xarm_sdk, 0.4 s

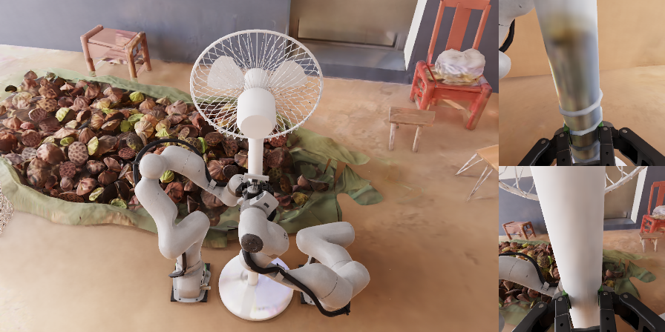R -38 2 742, 97 -2 -24, -2 -100 0, 36. L -55 4 367, -100 3 -9, 3 100 1, 36. Camera -1169 -3 1999, 69 2 -72, 2 -100 0
right.set_servo_cartesian([-38.0, 1.9, 742.4, -179.8, -76.2, -1.2])
right.set_gripper_position(345)
left.set_servo_cartesian([-55.0, 4.4, 367.1, 176.1, -84.8, -177.6])
left.set_gripper_position(346)

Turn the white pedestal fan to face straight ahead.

right.set_servo_cartesian([-39.0, 1.5, 736.4, -179.3, -76.7, -1.7])
right.set_gripper_position(0)
left.set_servo_cartesian([-54.5, 5.6, 356.1, 178.6, -84.7, -180.2])
left.set_gripper_position(0)
